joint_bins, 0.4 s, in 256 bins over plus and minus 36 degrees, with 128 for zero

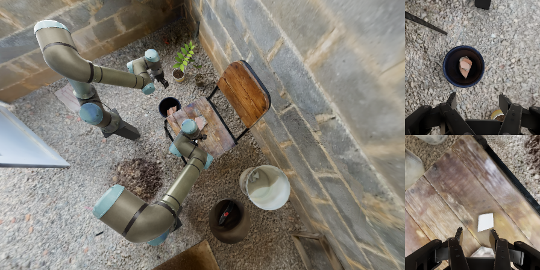R joints 115 -69 110 -134 -96 -22, 460 -54 493, 7 -6 -100, -73 67 -10, 48. L joints 84 -70 125 -142 -94 -19, 465 453 419, -6 -5 -100, -24 97 -3, 73. Camera 387 -241 1620, 10 16 -98, 84 -54 -1

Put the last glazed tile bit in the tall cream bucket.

131 127 130 126 125 131 142 128 128 128 128 128 128 215
